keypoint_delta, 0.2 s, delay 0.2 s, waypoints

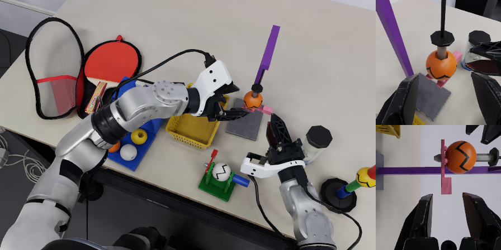R 177 545 302, -19 0 98, 0 -100 0, 31. L 106 511 334, 89 38 25, 28 -1 -96, 54. Camera 687, 0 88 48, 100 0 0

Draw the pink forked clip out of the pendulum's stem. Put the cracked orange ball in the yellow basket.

R497499516501498500500507500 L518507508497504506499503497
